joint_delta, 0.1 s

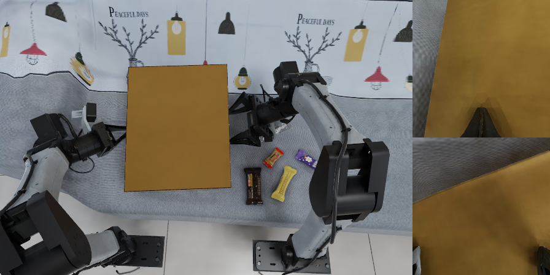R joints 7 112 84 -67 -54 97, 334 -56 124, -14 80 -59, -98 -4 17, 93. L joints 30 87 45 -30 63 -4, 314 240 114, 57 -70 -43, 4 -50 87, 0. Camera 52 8 806, 34 1 -94, 4 -100 0

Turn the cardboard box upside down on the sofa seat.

R525503503482440519499 L477502483470558514500
